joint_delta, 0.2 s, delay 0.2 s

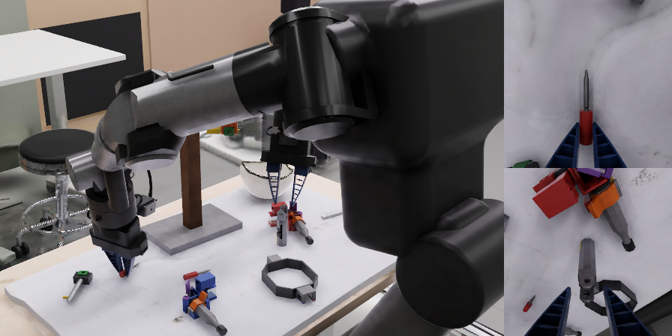R joints -62 -53 68 -79 -96 68 3, 355 -136 105, -17 33 -93, -86 -51 -2, 33. L joints -67 38 -88 -46 -76 -41 -35, 488 207 15, 19 -21 -96, -93 -36 -10, 12. Camera -554 884 768, 65 -65 -40, -71 -70 0

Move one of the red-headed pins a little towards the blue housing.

R500500500500500500500499 L464575478378474498423488
